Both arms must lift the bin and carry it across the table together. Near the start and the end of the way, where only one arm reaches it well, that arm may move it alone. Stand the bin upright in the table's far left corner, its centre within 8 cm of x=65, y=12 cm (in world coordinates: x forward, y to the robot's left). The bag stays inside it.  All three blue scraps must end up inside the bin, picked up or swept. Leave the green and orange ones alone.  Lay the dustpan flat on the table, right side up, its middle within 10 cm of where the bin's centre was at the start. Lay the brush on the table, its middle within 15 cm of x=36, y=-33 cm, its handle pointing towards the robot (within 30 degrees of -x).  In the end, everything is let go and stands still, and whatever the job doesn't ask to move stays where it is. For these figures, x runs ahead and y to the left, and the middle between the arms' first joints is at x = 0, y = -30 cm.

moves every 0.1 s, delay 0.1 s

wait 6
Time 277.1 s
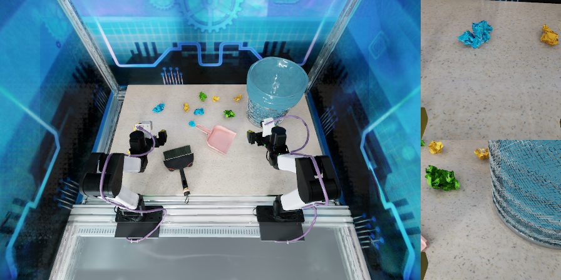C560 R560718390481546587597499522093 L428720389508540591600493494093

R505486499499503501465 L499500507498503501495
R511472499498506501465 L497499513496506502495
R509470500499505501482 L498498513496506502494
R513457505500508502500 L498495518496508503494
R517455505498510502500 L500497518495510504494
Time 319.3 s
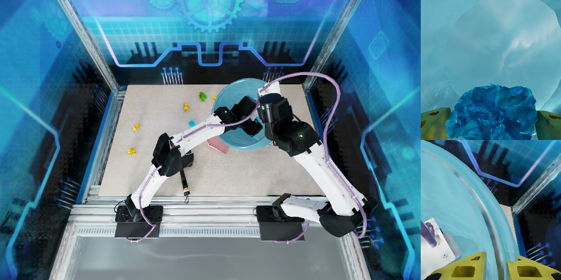C560 R557642371524537590590457494008 L549697384555571543560502420057

L518525502499503499500
L517524501499503499500
L516524501499503499500
L516525500499503499500
L515525500499503499500
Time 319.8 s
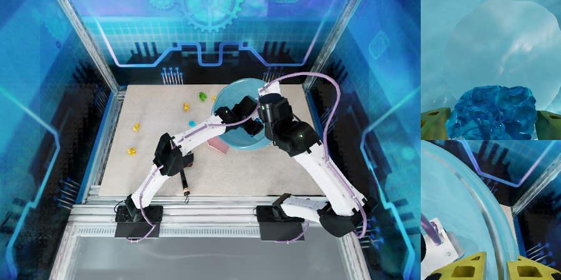C560 R557642371524537590590457494008 L550697385556571543560502420057

L514523500499503499500
L510516500
L506507500
L502500500
hold
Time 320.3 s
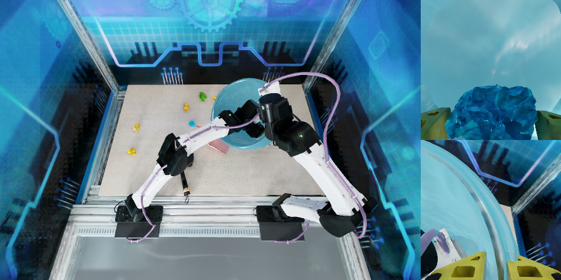C560 R557642371524537590590457494008 L553704385557571541558501418057

hold
L498502499
L497502499
L497502499
L498501499
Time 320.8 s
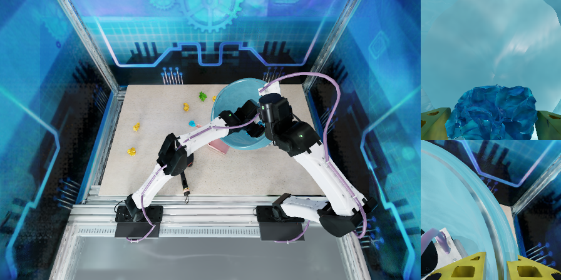C560 R557642371524537590590457494008 L554704385558570541557501418057

L499498500
L499497500
L499497500
L499497500500500500520
L499497500500500500520
L499497500500500500512
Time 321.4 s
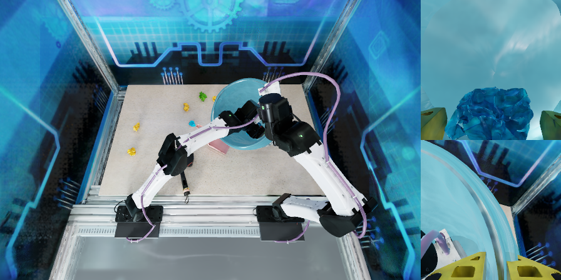C560 R557642371524537590590457494008 L554704385558571541557501418070

L499498500
L499497500
L499497500
L499498500
L499498500
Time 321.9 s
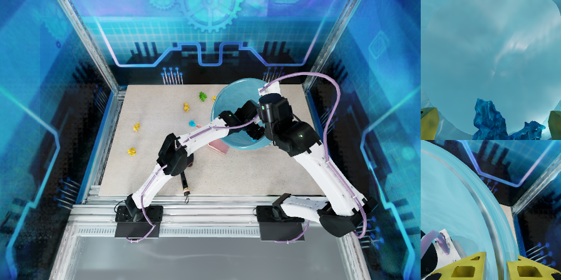C560 R557642371524537590590457494008 L554704385558571541557501418076

L491486494
L483474489
L471457480501500499500
L464439475502500497500
L461429473503500496500
L461429473503500496500
L461439473502500497500
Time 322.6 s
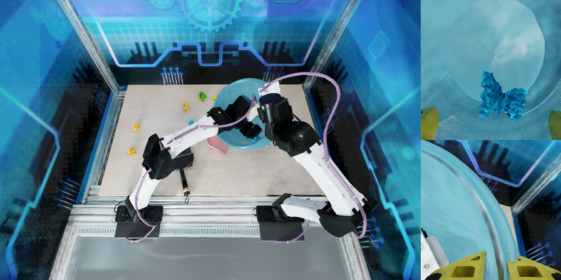C560 R557642371524537590590457494008 L543686377559569542557501418076

L459450472500500499500
L459455472500500499500
L459454472501500498500
L456454474502498497500
L453453476502496496500
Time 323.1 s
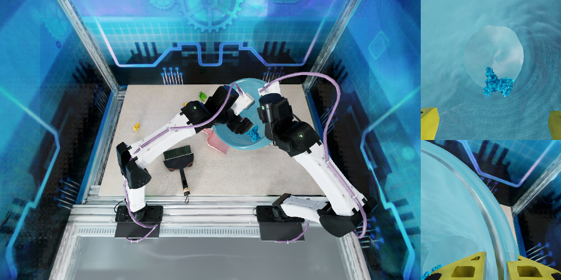C560 R557642371524537590590457494008 L529661367564562545557501418076

L451470487499491497500
L450488497496485499500
L454504506494483501500
L453517516491478503500
L452521520491476503500
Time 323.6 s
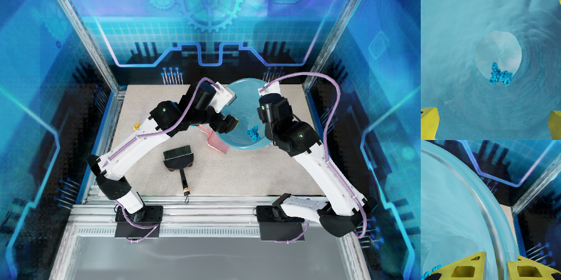C560 R557642371524537590590457494008 L513648361564559550563498422076

L458518518492478502500
L456516518493477502500
L454514518493476501500
L459512516494478501500
L457516518494477502500
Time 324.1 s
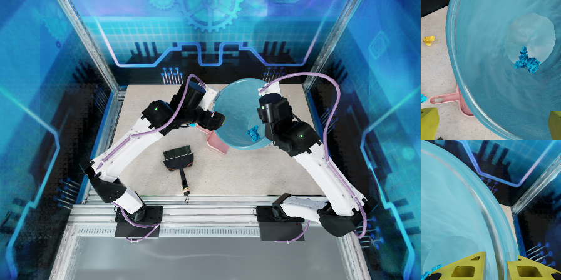C560 R557642371524537590590457494008 L500654366550566556579492439076

L456519519493475502500
L461518516494478502500
L460521518494476503500
L461524519493475502500
L466520516495479502500
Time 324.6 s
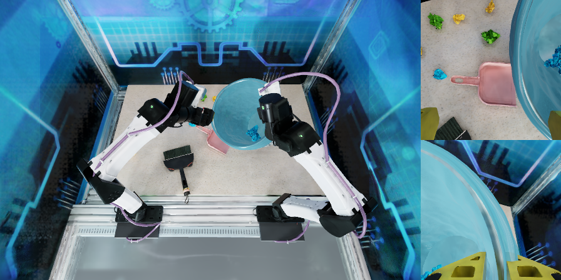C560 R557642371524537590590457494008 L489660372537571560590489458076

L467525519494477503500
L468530522493475503500
L473528519494478503500
L474539523492477505500
L477546525490476505500
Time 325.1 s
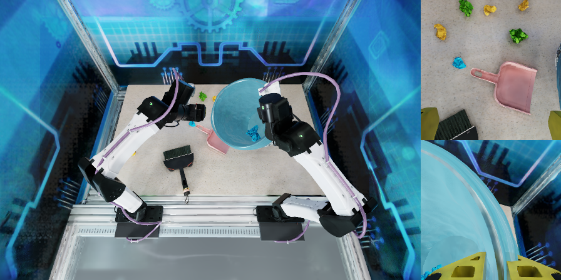C560 R557642371524537590590457494008 L481666377524575562597487479076

L479541523492478505500
L479544524492477505500
L480544524492476505500
L482541523493478505500
L484544525493477505500
